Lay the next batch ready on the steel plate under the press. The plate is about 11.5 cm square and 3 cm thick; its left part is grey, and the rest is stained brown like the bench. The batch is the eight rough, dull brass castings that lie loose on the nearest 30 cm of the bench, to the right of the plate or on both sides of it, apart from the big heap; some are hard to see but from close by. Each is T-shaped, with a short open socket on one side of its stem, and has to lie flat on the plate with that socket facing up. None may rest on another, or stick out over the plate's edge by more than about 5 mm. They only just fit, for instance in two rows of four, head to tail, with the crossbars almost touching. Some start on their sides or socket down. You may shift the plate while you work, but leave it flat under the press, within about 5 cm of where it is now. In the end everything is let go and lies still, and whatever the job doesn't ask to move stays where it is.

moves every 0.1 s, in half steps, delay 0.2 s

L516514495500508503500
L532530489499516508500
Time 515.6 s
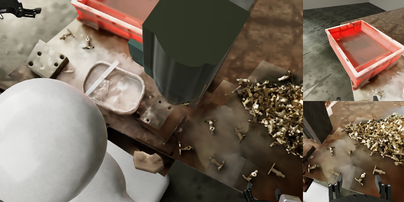C575 R577740251514561578598502480070e502711156 L410736392568558545557497418069e350739298

L545556487497524512460
L553574484497528512460e472462513
L554586483497530512467e469456518
L551598478495532516486
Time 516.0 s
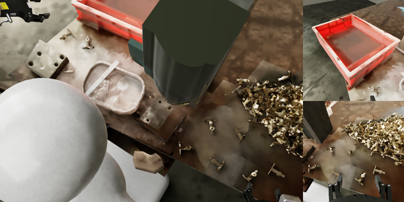C575 R577740251514561578598502480070e502711156 L418744390570561536546500411048e349737300

L553596478495532514495
L556590481497532510500
L553580484496530508500e499470556
L551572488496528508500e504468559
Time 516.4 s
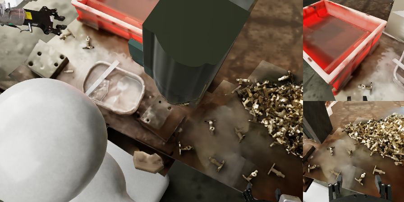C575 R577740251514561578598502480070e502711156 L429763385571568518524501403025e346730306

L539554492499520508500
L532534496500510503500
L517514500
L506504501
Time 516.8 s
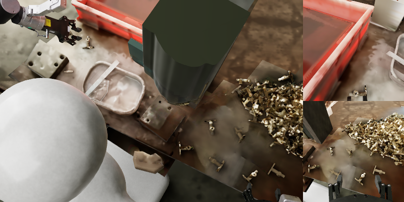C575 R577740251514561578598502480070e502711156 L439777383569572504506500400025e347727315

hold
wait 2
L505514504
L511526505
L517530503
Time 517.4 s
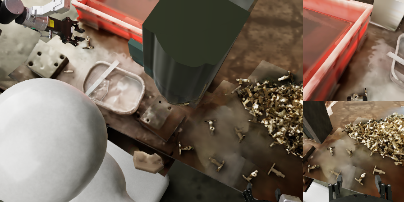C575 R577740251514561578598502480070e502711156 L440778383569572504506500400025e348728317

L520530503
L516524501
L513518501
L510512500
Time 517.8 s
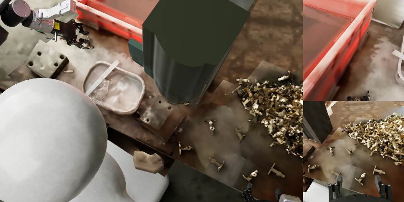C575 R577740251514561578598502480070e502711156 L443784383569572504506500400025e351731317

L507510500
L504506499501500502481
L503502500501500502481
L502500499500500500490
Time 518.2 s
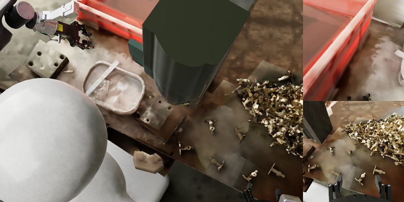C575 R577740251514561578598502480070e502711156 L445786384569572504506500400017e352732318

L500500500500500500495
L500500500500500500495
L500500500500500500495
L500492500
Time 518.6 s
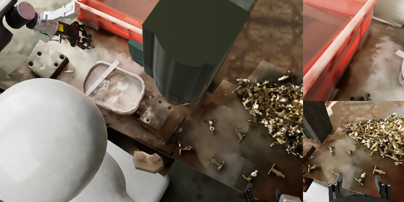C575 R577740251514561578598502480070e502711156 L445786384569572504506500400012e352732318

L500482500
L510460490
L519444481500504500490
L544434455500514500490
L566430437502522499490
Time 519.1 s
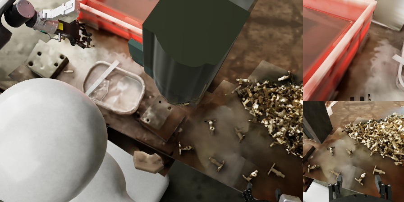C575 R577740251514561578598502480070e502711156 L447781382569572504506500400012e352731319

L582436423500528497490
L587446419500528497490e527494544
L592454415500530497490e539500546
L591460414500532497490
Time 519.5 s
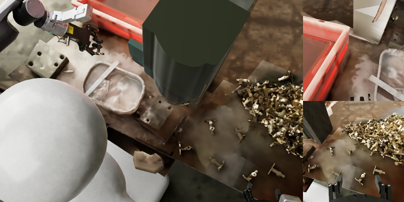C575 R577740251514561578598502480070e502711156 L460769368569572492491499400012e355730324

L595466413500530493490
L598474411500530493490
L599484408497532492490
L599488408497532492490e583514539
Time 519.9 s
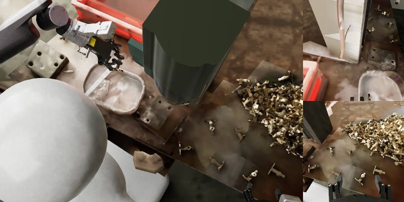C575 R577740251514561578598502480070e502711156 L481762348567570475467498406012e367733333

L597502409497530492490e582514531
L594512412499530491490
L581530421499524491490
L568542433498520494490
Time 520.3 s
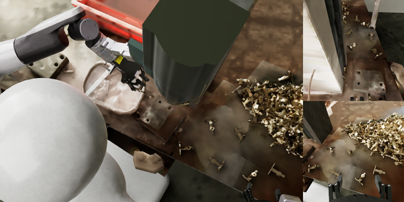C575 R577740251514561578598502480070e502711156 L501763330564565459447499415012e383738338

L541546458498512497490
L522540479
L505526494e500498503
L499510496e498492507
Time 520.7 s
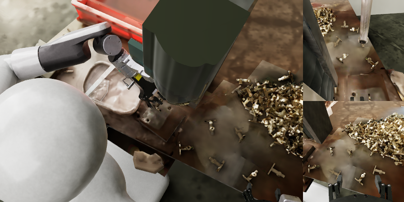C575 R577740251514561578598502480070e502711156 L510770321562563454440501420012e393742338

L498502504
hold
hold
hold
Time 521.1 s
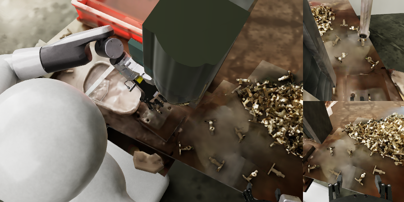C575 R577740251514561578598502480070e502711156 L511772320562563453439500420012e393742338

hold
L495502504
L490504510502502499490
L492512506
L497518502
L499522498
L499522498
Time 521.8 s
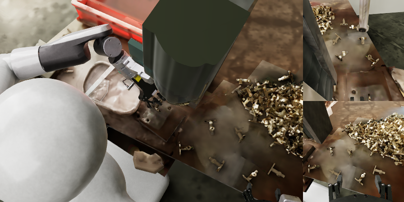C575 R577740251514561578598502480070e502711156 L509774321562563453439501421012e392741338

L500514497500500500514
L500506497500500500510
L496490498500500500507e494488509
L493476500e491484514
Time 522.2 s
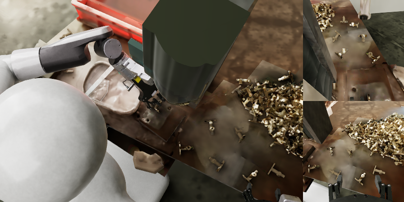C575 R577740251514561578598502480070e502711156 L509776322562563453439502421021e391741338

L471474521512506496500
L452478533521510492500
L425486553539518489508
L403490561555528487508
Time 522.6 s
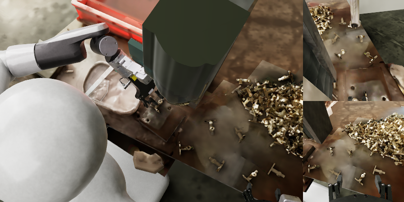C575 R577740251514561578598502480070e502711156 L505772323562564454437507423021e387737339

L394492568561532488506
L395492567560532491500
L394496568561532495500
L394498565560534498500
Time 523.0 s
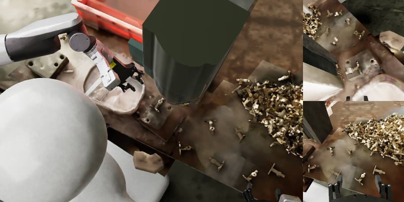C575 R577740251514561578598502480070e502711156 L487770336561573469425540447029e369725340

L393498564560536501500
L393498564560536504500
L393498564558536507500
L392498562555538511500
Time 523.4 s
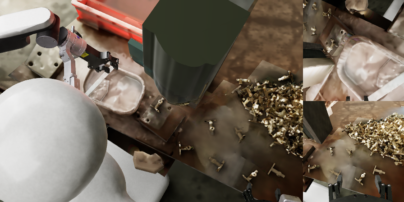C575 R577740251514561578598502480070e502711156 L463768352557582491418557498029e351705335

L392498562555540514500
L392500562553540518500
L390502560551540522500
L392502559549540523500e493402460
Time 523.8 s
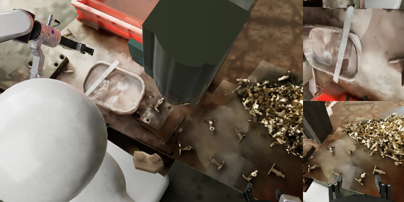C575 R577740251514561578598502480070e502711156 L442767366550586511421541545029e343686326

L400506553542538524500e502418469
L408512547537534523500
L434514538525522517500
L453518527514512512500
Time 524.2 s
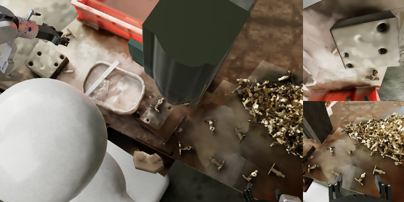C575 R577740251514561578598502480070e502711156 L423767379543586528435508576029e341671320

L478512514506506505500
L491508501
L498504497
L499502498
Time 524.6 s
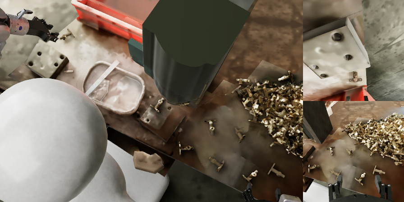C575 R577740251514561578598502480070e502711156 L417769383540586531439499579029e342669319

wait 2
L504528502
L509552509
L516562508
L520562510
L519550509
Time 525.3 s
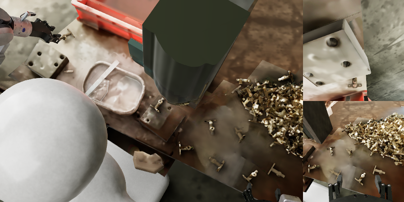C575 R577740251514561578598502480070e502711156 L418777385539586531439499579029e342675322

L516540505
L511528505
L508522501
L505516504
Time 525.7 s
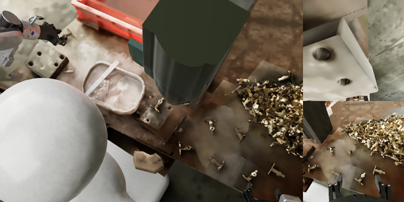C575 R577740251514561578598502480070e502711156 L421786386540586531439499579029e342684326

L505514504
L503508500499500498470
L503502498499500498470
L502502499500500500483
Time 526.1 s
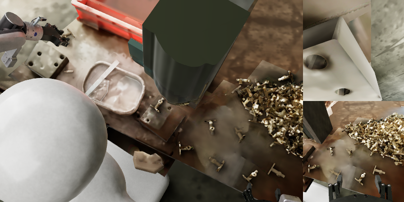C575 R577740251514561578598502480070e502711156 L421788387540586531439500579024e343687327

L500502500498500501488
L499502498498500501488
L499502498500500500488
L502492499
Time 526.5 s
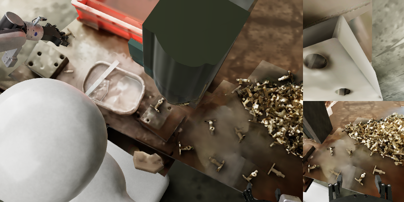C575 R577740251514561578598502480070e502711156 L422788387540586530439500580013e343688327

L499484498
L499460496497488490490
L498440494493478478490
L491442487483460463490
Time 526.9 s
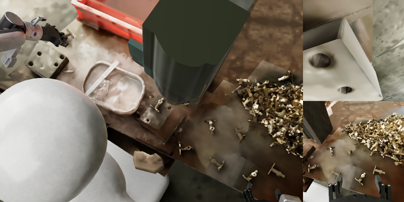C575 R577740251514561578598502480070e502711156 L422786386541586530438502578013e343685326

L487448482475442449490
L482458479465436446490
L481464477458438446490
L482466479457440447490e505460479
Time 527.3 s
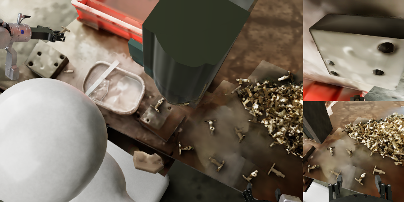C575 R577740251514561578598502480070e502711156 L421774381558574534420543543012e342671320

L485470476452440448490e503466480
L483478473448440449490
L486478473446442450490
L487478475446442450490
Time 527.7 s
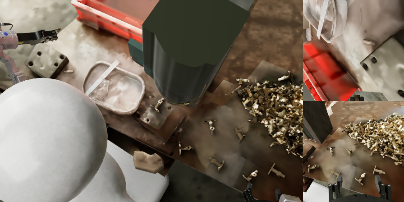C575 R577740251514561578598502480070e502711156 L418769377568563538434575493012e342664316

L488478474448440449490
L488484474451440447490
L488488474453440445490
L488494474456440440490
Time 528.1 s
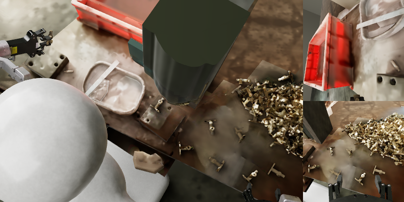C575 R577740251514561578598502480070e502711156 L415764372571553547482578440012e342661313

L490496473461442437490
L492506471465444432490
L493510473471444427490
L494522475478452429490
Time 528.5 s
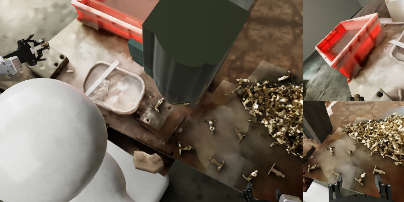C575 R577740251514561578598502480070e502711156 L411763367566534567551544427012e341669316

L495528476483460433490
L500540480489476454490
L505548486494488475490
L502530496499494488490
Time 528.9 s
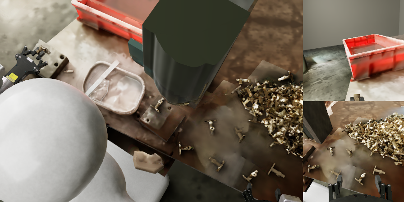C575 R577740251514561578598502480070e502711156 L409766363556516582582508443012e341685324

L505518496
L500508500
hold
hold
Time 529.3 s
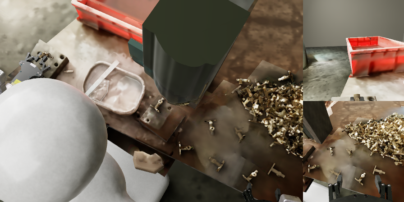C575 R577740251514561578598502480070e502711156 L409772362553513583584500446012e343695327

hold
hold
L501498502500500500514
L501498502500500500514
L501498502502500499511
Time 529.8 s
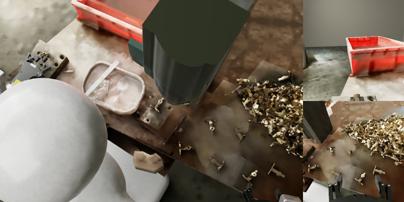C575 R577740251514561578598502480070e502711156 L409772362553513583584500446013e343696327

hold
hold
hold
hold
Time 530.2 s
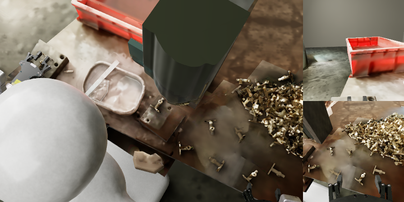C575 R577740251514561578598502480070e502711156 L410772362554513583584500446025e343696327

L493494490
L487486479
L479478475494514509500
L476472478489528518500
L468470494487548529500
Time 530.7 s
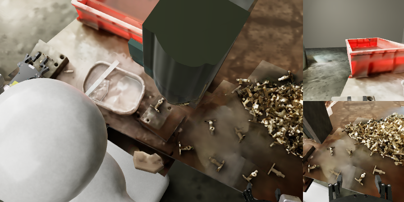C575 R577740251514561578598502480070e502711156 L409770359556514582582500443025e343692326

L471472501483566535500
L471476504481582539500e545354490
L470474502478596541500e553372498
L471478501478604538500e545408504
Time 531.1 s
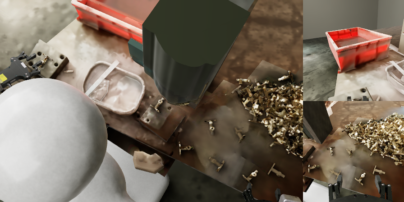C575 R577740251514561578598502480070e502711156 L405766357575532557559506420025e342670321

L471478504479606535500e532446506
L476486505481592529500e513482508
L481494509485572521500e501510509
L487496512494542512500
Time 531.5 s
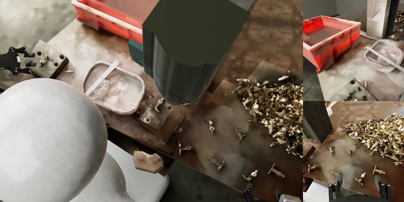C575 R577740251514561578598502480070e502711156 L403766355586550513513503401025e346661321

L496498515502510503500
hold
hold
hold
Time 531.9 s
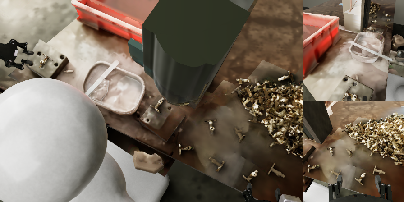C575 R577740251514561578598502480070e502711156 L401766357584554496495500400025e346662322

L510518503
L520534503
L524534499
L524530499
L520522500
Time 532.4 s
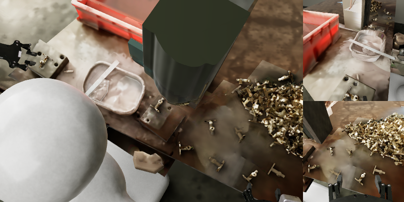C575 R577740251514561578598502480070e502711156 L404770357583555496495500400025e345665323

L516516498
L512512499
L510512497
L506506498499500498481
